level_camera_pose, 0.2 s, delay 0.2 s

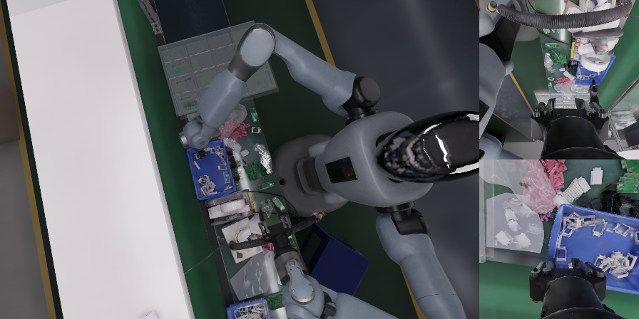R -182 1133 185, -13 99 -7, 43 0 -90, 35. L 95 831 -49, -20 70 68, -96 0 -28, 45. Camera 1200, 0 99 13, 100 0 0
R454783296487599493543500410035 L524708238480570568404500472045

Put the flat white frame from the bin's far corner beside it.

R454785297487599493543499410035
